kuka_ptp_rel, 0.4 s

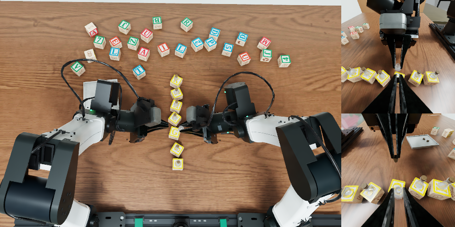R joints 19 106 39 10 -61 -53, 269 -9 57, -2 90 -43, 100 2 -1, 17. L joints -11 97 39 -6 64 60, 266 49 94, 3 -91 -40, -100 -4 1, 7. Camera 20 42 877, 34 -1 -94, 0 -100 2

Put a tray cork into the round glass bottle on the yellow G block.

R: PTP_REL {A1 0.05, A2 0.00, A3 -0.08, A4 0.17, A5 0.02, A6 0.08}
R: GRIP(12.6)
L: PTP_REL {A1 -0.05, A2 -0.01, A3 0.04, A4 0.03, A5 -0.06, A6 -0.11}
L: GRIP(3.2)
